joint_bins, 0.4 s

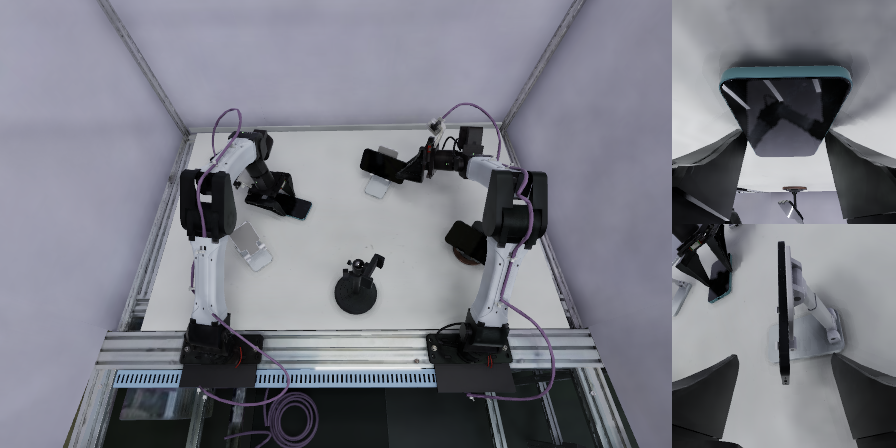R joints -4 127 88 -3 -68 -11, 500 -187 93, 35 91 -25, 78 -42 -47, 89. L joints -8 138 114 -70 10 -77, 432 182 16, -8 -16 -98, 94 -35 -1, 70. Camera -127 5 847, 50 2 -87, 0 -100 -2

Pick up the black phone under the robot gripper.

114 121 157 52 117 81 255 126 111 148 95 123 120 82
